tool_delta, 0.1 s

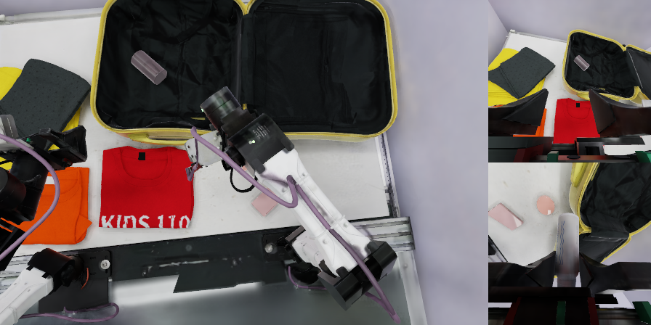R 17 685 204, -12 95 30, -31 -33 89, 42. L -386 631 192, -2 28 96, 97 -23 9, 91. Camera 885, 0 98 20, 100 0 0

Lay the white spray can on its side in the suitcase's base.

R510545494488510518488 L500500500
